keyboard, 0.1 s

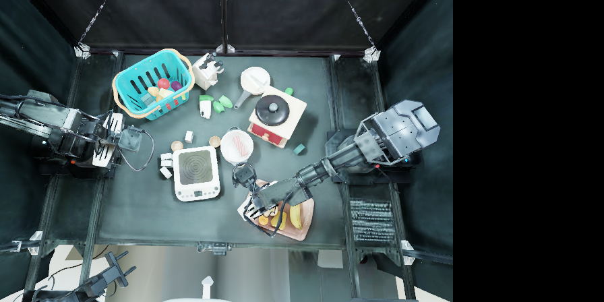R 99 855 53, 1 100 0, -82 1 -58, 38. L -305 725 209, 25 97 -5, 19 0 98, 63. Camera 876, -1 96 27, 100 1 0

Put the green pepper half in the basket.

R> r12 w2 x38
